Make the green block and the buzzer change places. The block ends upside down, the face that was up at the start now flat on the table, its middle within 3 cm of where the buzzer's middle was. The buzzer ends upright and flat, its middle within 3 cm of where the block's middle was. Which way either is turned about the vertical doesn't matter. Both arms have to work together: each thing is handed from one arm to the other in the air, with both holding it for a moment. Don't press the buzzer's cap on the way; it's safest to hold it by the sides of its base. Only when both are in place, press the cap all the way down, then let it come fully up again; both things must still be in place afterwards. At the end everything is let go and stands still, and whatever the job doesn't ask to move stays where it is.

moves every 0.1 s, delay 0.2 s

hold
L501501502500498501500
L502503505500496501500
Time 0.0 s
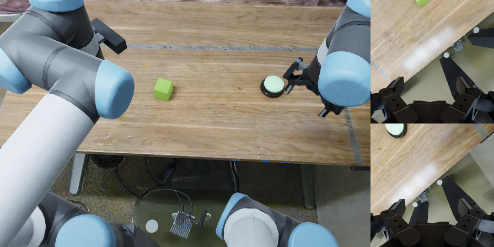C564 R572653338498600499572500430085 L448654345499600499574500432085

L503504508500493502500
L504506510500490502500
L505507512500488503500
L507509514500486504500
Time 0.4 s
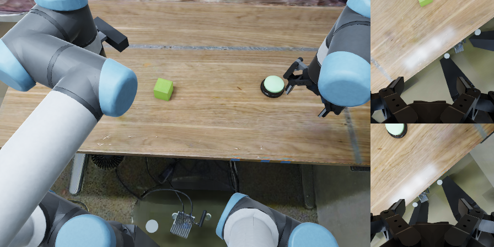C564 R572653338498600499572500430085 L449655348497600499578502438085

L508510516501485504500
L509511518501483505500
L510513519502481505500
L511515520502479506500
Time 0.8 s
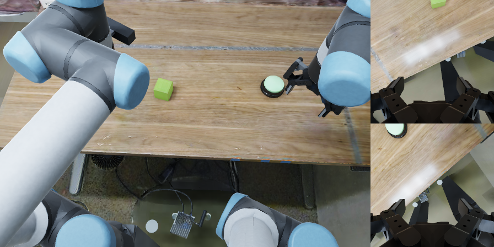C564 R572653338498600499572500430085 L452658353493600500589506454085

L512516521503478505500
L512517522503478506500
L514518522503477506500
L515520522504476507500
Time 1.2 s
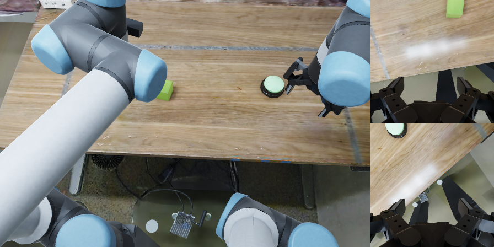C564 R572653338498600499572500430085 L456663361486599500597514480085

L516521523505475506500
L516522523507475506500
L517523523507475506500
L518524521508475507500
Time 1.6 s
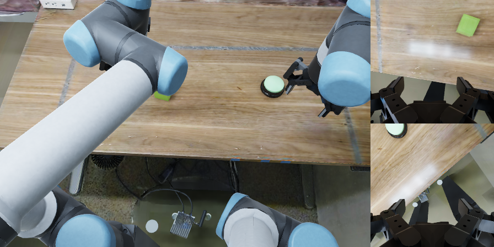C564 R572653338498600499572500430085 L462670369478598501597522511085

L518524521508475506500
L518525520509476506500
L518525520510476506500
L518526518510477506500
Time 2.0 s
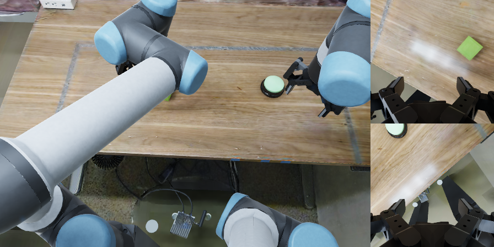C564 R572653338498600499572500430085 L468679377471596503587525543085

L518525517511477505500
L518525516511478504500
L517525514511479504500
L517524513511481504500
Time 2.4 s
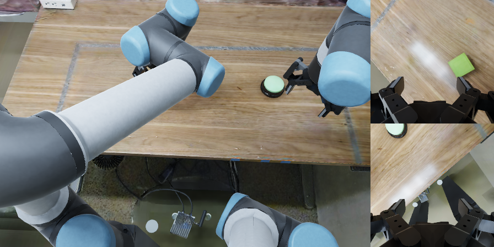C564 R572653338498600499572500430085 L475688383463593506568523569085

L516524512511482504500
L515522511510483503500
L513521509510484503500
L512519508509486502500
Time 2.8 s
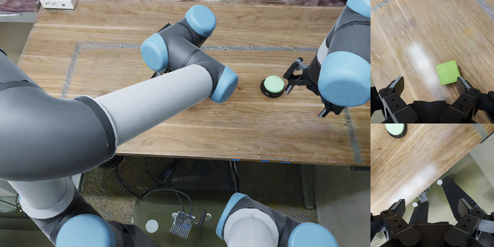C564 R572653338498600499572500430085 L480695388458590509552515584085

L511518507509488502500
L510516506507489501500
L509514504506491502500
L507511503505493501500
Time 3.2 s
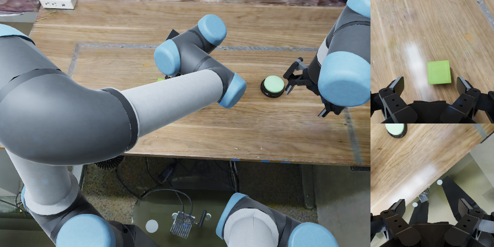C564 R572653338498600499572500430085 L484702391454588512534505594085

L505509502504495501500
L503506501502497501500
L501504500
hold
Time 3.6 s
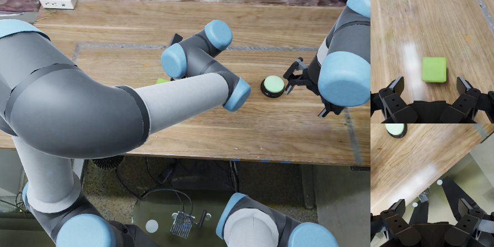C564 R572653338498600499572500430085 L487705392452587513527500596085

hold
L499502499
L499502499
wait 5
L497505501
L494510503500501500500
L493510504
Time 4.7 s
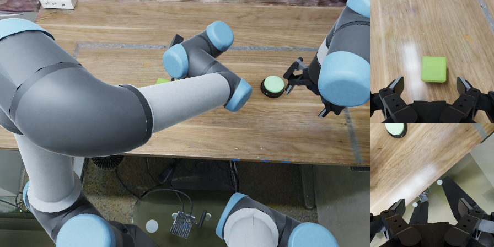C564 R572653338498600499572500430085 L487705392452586513527500596085

L493510504500502500500
L493510504
L493511504500502500500
L493509504
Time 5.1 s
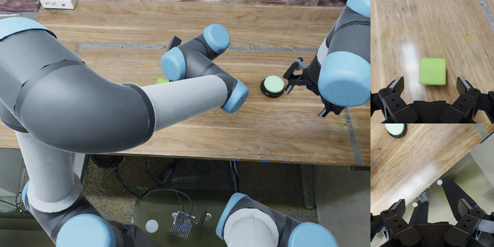C564 R572653338498600499572500430085 L485709393452586514528500596085

L493509503
L493509503
L494508502
L495507502
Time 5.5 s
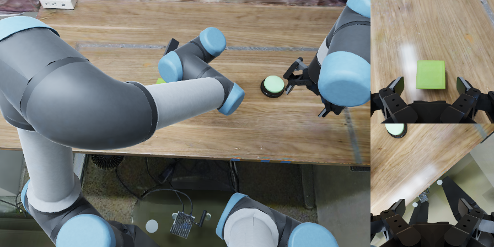C564 R572653338498600499572500430085 L482713395452587515530500595085

L495507501
L495507501
L495506501
L496505501
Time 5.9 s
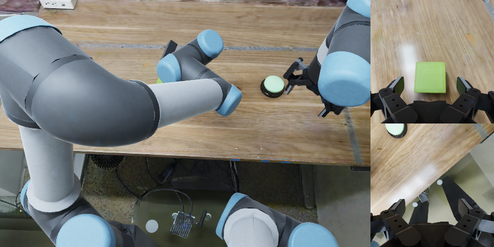C564 R572653338498600499572500430085 L481715395452587515530500595085

L496504501
L497504500
L497504500
L497504500
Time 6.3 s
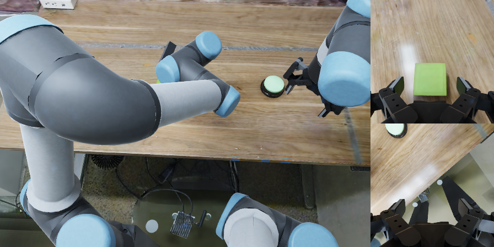C564 R572653338498600499572500430085 L480716396452587515530500595085

L497503501
L497503501
L497503501
L497503501
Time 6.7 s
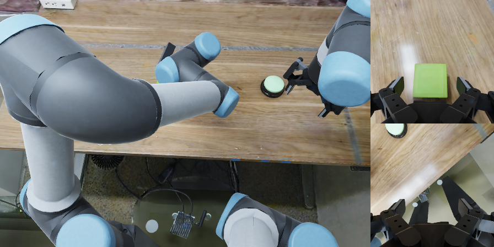C564 R572653338498600499572500430085 L480718396452586515530500595085

L497502500
L497503500
L497503500
L497503501
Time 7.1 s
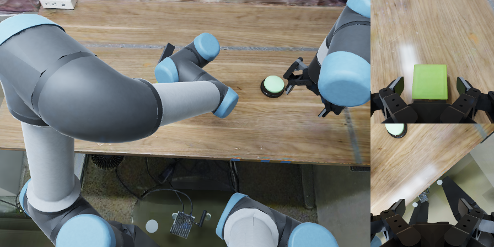C564 R572653338498600499572500430085 L479718396452586515530500595085

L497502501
L497502501
L497503500
L497502500
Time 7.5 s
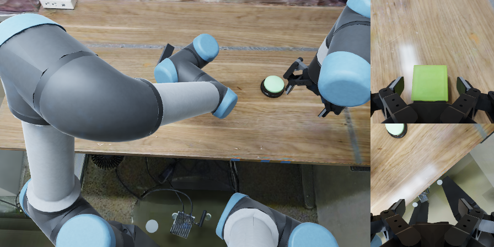C564 R572653338498600499572500430085 L479719396452587515530500595085

L498501500
hold
hold
hold
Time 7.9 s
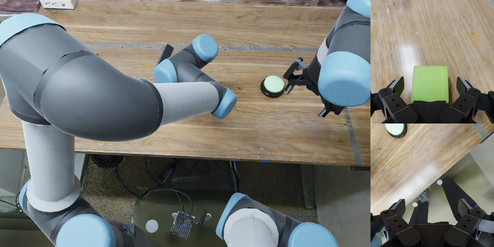C564 R572653338498600499572500430085 L479720396452586515530500595085

L499500500500501500460
L499500500500501500460
L499500500500501500460
L500499500500500500460
L500499500500500500460
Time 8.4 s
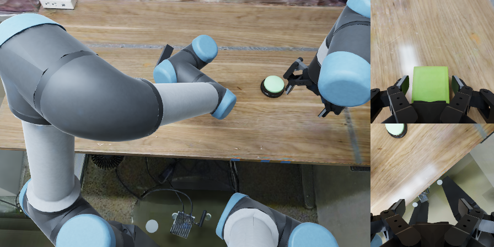C564 R572653338498600499572500430085 L478720396452586515531500595056

L500499500500500500460
L500499501500500499460
L501499501500500499460
hold
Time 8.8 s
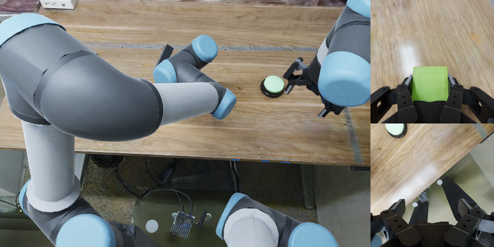C564 R572653338498600499572500430085 L478720396452586515531501595050

hold
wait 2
L500493500
L500487500
L500483500
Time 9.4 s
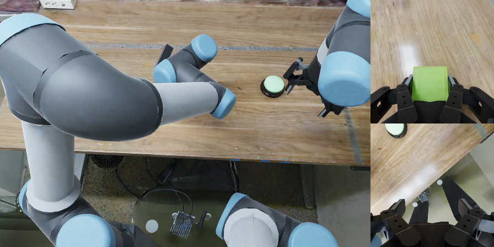C564 R572653338498600499572500430085 L478720396452587515531501595050

L501483501
L501482501
L501484501
L500489501
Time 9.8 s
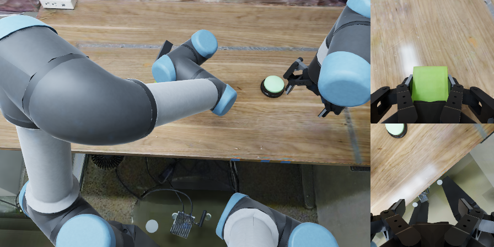C564 R572653338498600499572500430085 L478714396452587515531501595050

L501495501
L501498501
hold
hold
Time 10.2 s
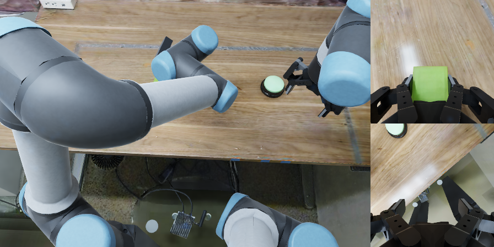C564 R572653338498600499572500430085 L478712396453587515530500595050

hold
L501500501501499499490
L504502501502496494490
L509504503504491488490
L514506505506486481490
L519505509507483476490
L524501512508481470490
L528495515508479466490
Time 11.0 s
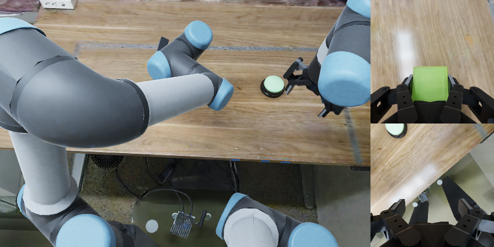C564 R572653338498600499572500430085 L483713398466593515518491598050

L530486518508479463490
L530477520508480461490
L528466520508482460490
L525457517507484460490
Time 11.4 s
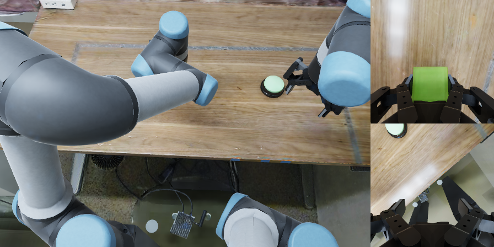C564 R572653338498600499572500430085 L495709405510597522482480596050

L520449514506487462490
L515445509506491464490
L509443504506494466490
L505445498506497470490
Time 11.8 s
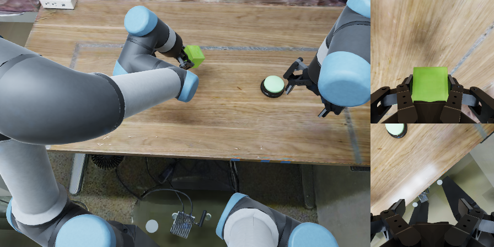C564 R572653338498600499572500430085 L503693410545583533460486590050

L501451494505498475490
L498460491504500480490
L497470492502500485490
L497482494501501491490
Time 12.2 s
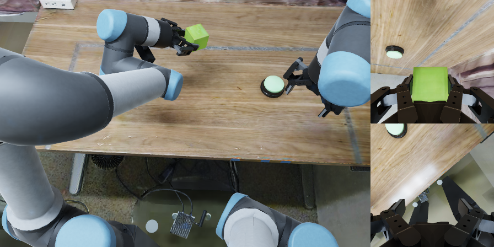C564 R572653338498600499572500430085 L505672410572556540453497588050

L498493497500500497490
L498500498
L499501499
L499502498
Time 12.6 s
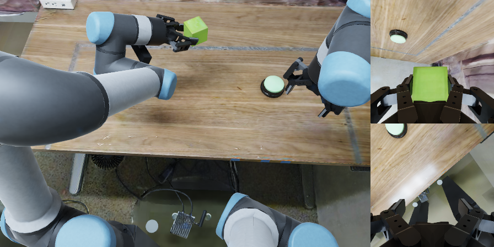C564 R572653338498600499572500430085 L505667408577550541453500588050

L499502499
L499502499
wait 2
R499499503500500501500
R494497510498500504500
R487493521497500508500
R480489534494500513500
R474487545493501516500
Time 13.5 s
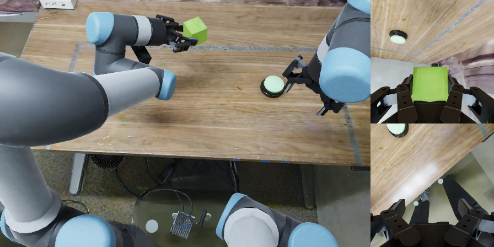C564 R571653342494600496572502430085 L504667408576550540453500588050

R468488554490502519500
R463490561489503521500
R458493567487504522500
R454497572485505522500
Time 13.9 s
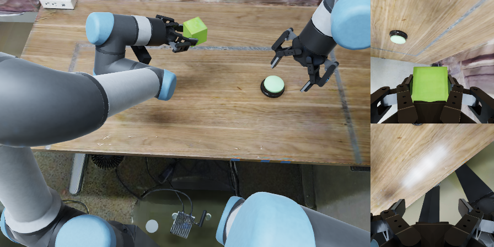C564 R560649360471595486569510428085 L504667408576550541453500588050

R450503573483506521500
R449509573482506520500
R448515569482507519500
R449520565482507517500
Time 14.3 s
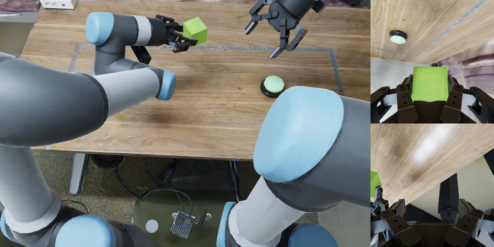C564 R543649386445579471560513421085 L504667408576550541453500588050

R451524558482507514500
R456525550484506512500
R463523540486506509500
R472519529490505507500
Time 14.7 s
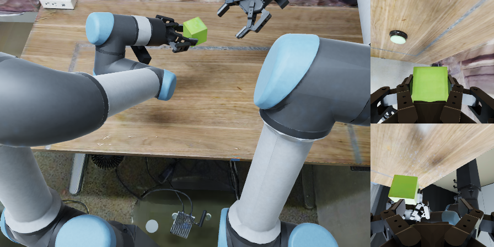C564 R525657408429558461551505414085 L504667408576550540453500588050

R482512518494503503500
R491506508498501502500
R497501503
hold
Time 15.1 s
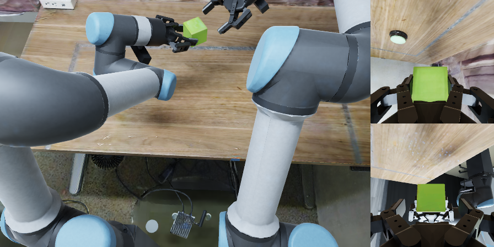C564 R518663415424550460547500412085 L504667408576550540453500588050

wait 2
R497502499
R495503497
R493503496
R493501496
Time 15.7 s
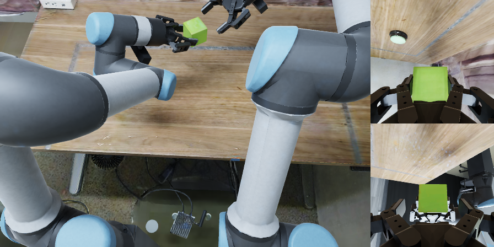C564 R517663415423550459547500412085 L504668408576550540453500588050

R494501496
R494501496
R495501497
R495500497
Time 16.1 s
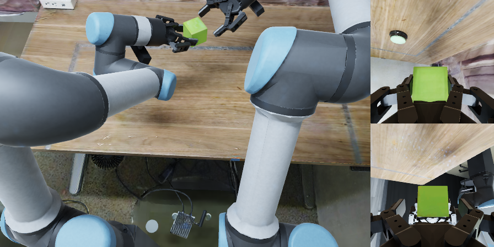C564 R515665414423550459547500412085 L504668408576550540453500588050

R496500497
R496500497
R496499498
R497499498
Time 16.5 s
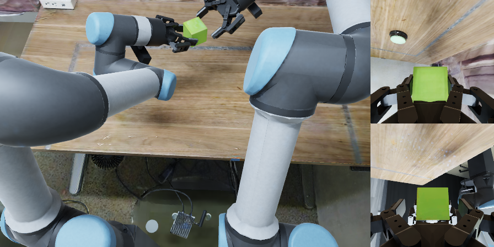C564 R514666413423550459547500412085 L504668408576550540453500588050

R497498498
R497499498
R497498498
R497499498
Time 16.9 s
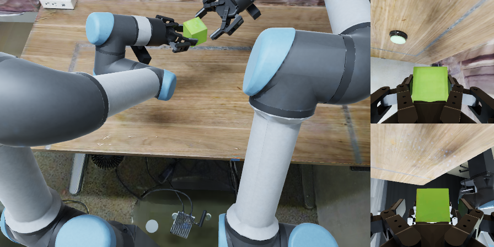C564 R513666413423550459547500412085 L504668408576550540453500588050

R497499498
R497499498
R497498498
R497498498
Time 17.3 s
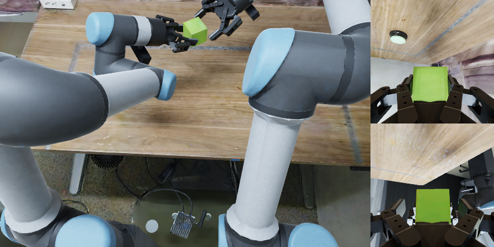C564 R512667412423550459547500412085 L504668408576550540453500588050

R497499498
R497499498
R497499498
R498498499
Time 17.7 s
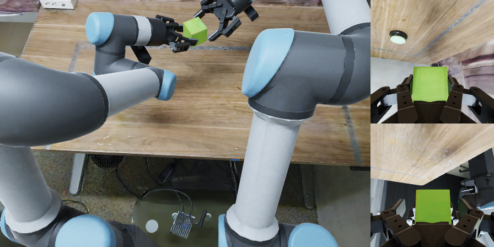C564 R511667412423550459547500412085 L504668408576550540453500588050

R499498499
R499497499
R499497499
R499497500
R500497500
hold
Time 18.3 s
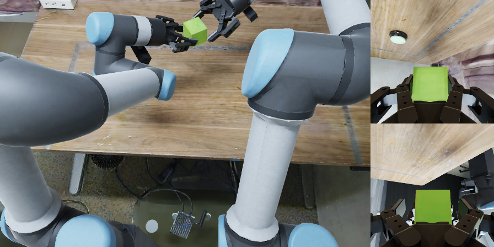C564 R511667412423550459547500412085 L504668408576550540453500588050

hold
hold
R500499500500500500460
R500499500500500500460
R500499500500500500460
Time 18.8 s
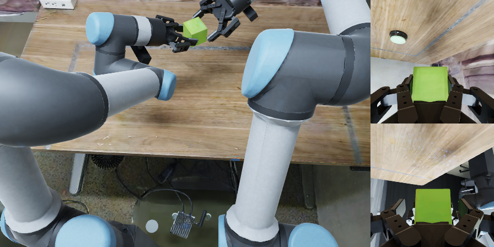C564 R511667412423550459547500412085 L504668408576550540453500588050

R500499500500500500460
R500499500500500500460
R500500500500500500460
R500500500500500500460
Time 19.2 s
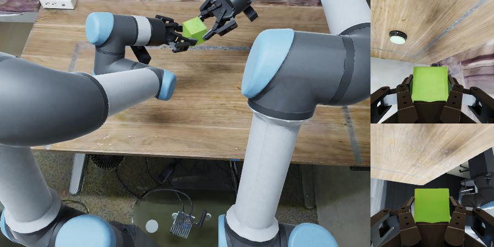C564 R511667411423550459547500412050 L504668408576550541453500588050

R500500500500500500460
R500500500
R500500500
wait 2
R499500500
R499500500
R500500500
R500500500
R499500500 L501499499500500500535
R499500500 L501499499500500500535
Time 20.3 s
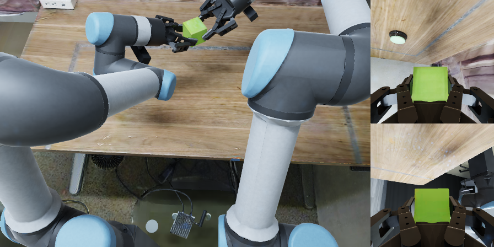C564 R511667411423550459547500412050 L504668408576550541453500588050

L500495499496500507535
L498490498492500514528
L496485497490500519516
L495483498491500519506
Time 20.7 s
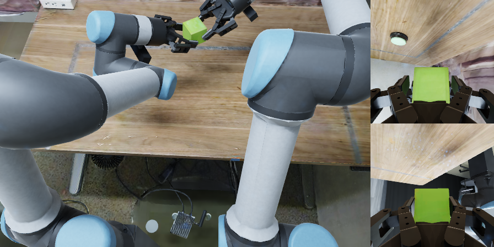C564 R511667411423550459547500412050 L504667408574555539453501588074

L495483498491500519500
L496482499491500519500
L496482498491500519500
L495481499491500519500
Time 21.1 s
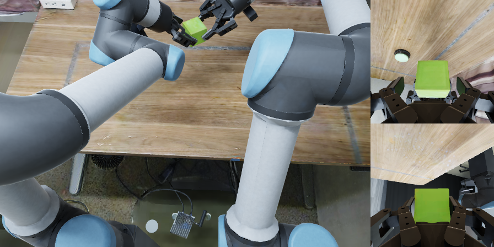C564 R511667411423550459547500412050 L503663407558576530453501588085

L495482499491500519500
L495481499490500519500
L497487500494500512500
L498493501498500505500
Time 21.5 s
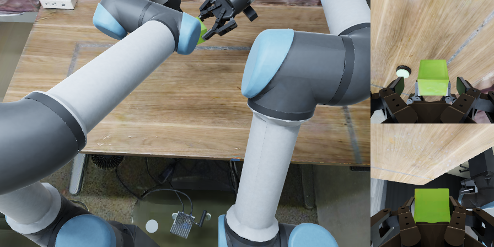C564 R511667411423550459547500412050 L501658406537591519453501588085

L499499501
L499498501
L498498501
L498498501
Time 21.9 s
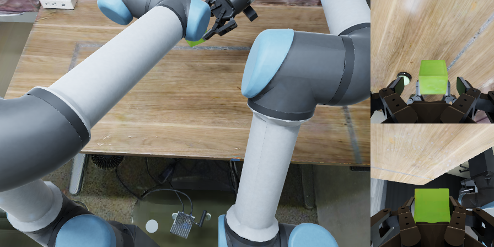C564 R511667411423550459547500412050 L501656405531594515453501588085

L499498501
L499498501
L499498501
L499498501
L499498501
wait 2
R501501500500500499490
R502506498501498498490
R505513495503497495490
R507521491504495493490
R510528489505494490490
R513534487506493488490
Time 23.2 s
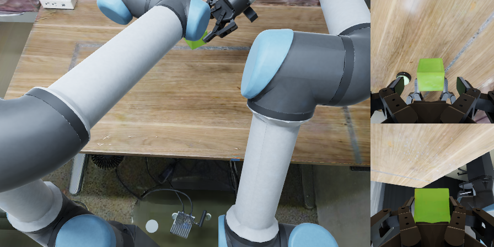C564 R512670410426553459549500413050 L501655406530594516453500588085

R517539487508493485490
R520542487509493483490
R523544488510492481490
R526544489511493480490
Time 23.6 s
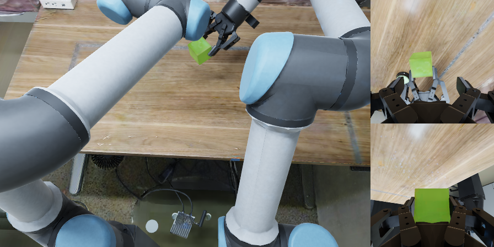C564 R517685405442570458557498418050 L501655406530594516453500588085

R529543490512494479490
R531541492513495478490
R533538494514496477490
R535534495515498476490
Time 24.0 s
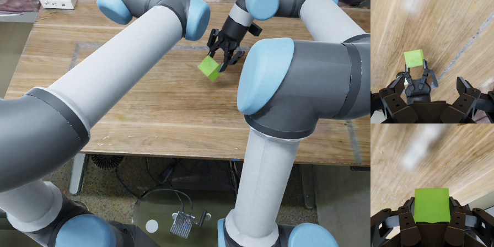C564 R527700401466588466562494422050 L501655406530594516453500588085

R536528496516499476490
R536521496516500476490
R535515496516501477490
R534509495517503479490
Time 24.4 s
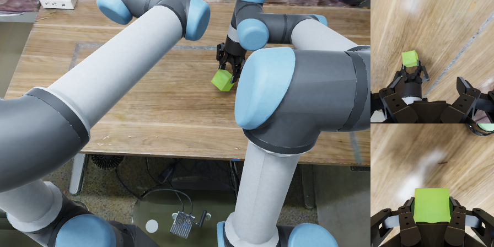C564 R540711400496599484562490422050 L501655406530594516453500588085

R533504494517504480490
R531498492517505482490
R529494491515505483490
R526492490514505485490
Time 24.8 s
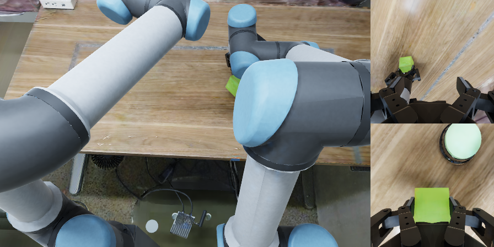C564 R551714398518598502556491418050 L501655406530594516453500588085

R522491490513505487490
R518490490512504489490
R515490491509503491490
R511492493507503493490
